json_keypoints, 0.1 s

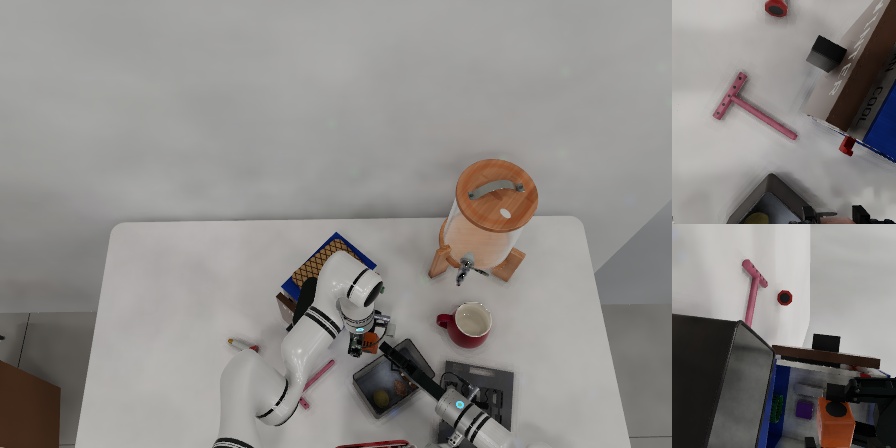R 338 -70 145, 73 65 -22, 7 25 97, 45. L 370 -14 137, -2 -5 -100, 95 -30 0, 36. Camera 55 46 1328, 44 -2 -90, -7 -100 -1
{"right": {"points": [251.1, -147.9, 171.7, 336.2, -78.0, 113.9, 340.6, -61.7, 176.9]}, "left": {"points": [371.9, -7.7, 257.0, 396.7, -22.1, 137.2, 343.5, -5.4, 137.1]}}

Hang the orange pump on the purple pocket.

{"right": {"points": [269.8, -125.6, 166.1, 354.8, -55.0, 109.1, 358.9, -39.1, 171.8]}, "left": {"points": [372.1, -7.7, 257.1, 379.8, -16.9, 137.3, 360.7, -10.9, 137.3]}}
